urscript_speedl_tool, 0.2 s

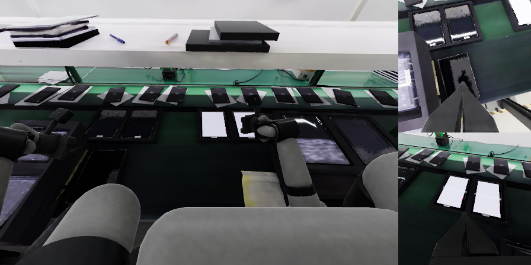R 200 446 494, -19 58 79, 97 0 24, 0. L -409 414 320, 14 84 53, 96 0 -26, 0. Base. Camera 638, 0 72 69, 100 -1 0

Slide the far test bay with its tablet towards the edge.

speedl(in_tool([0.000, 0.000, 0.000, 0.00, 0.00, 0.00]), a=5) # right
rq_move(255) # right
speedl(in_tool([0.000, 0.000, 0.000, 0.00, 0.00, 0.00]), a=5) # left
rq_move(255) # left
set_base([0.050, -0.009, 0.00])
